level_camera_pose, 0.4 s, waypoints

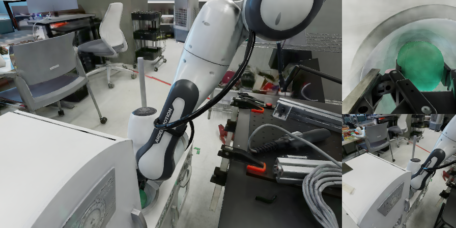R -121 635 429, -14 98 -13, -40 -17 -90, 51. Camera 620, 0 55 84, 100 0 0
R470659357486598487460483410051

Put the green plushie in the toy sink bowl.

R470659357486598487460482410017
